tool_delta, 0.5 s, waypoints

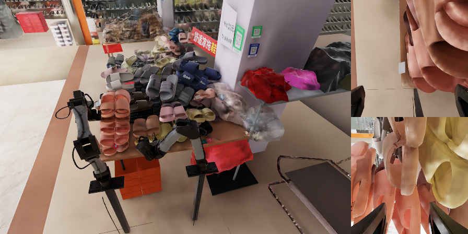R -229 920 867, -40 19 90, 12 98 -15, 47. L -531 749 881, -12 87 49, 98 3 19, 98. Camera 1072, 0 64 77, 100 0 0

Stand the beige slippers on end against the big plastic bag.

R501501536503508509495 L500500500
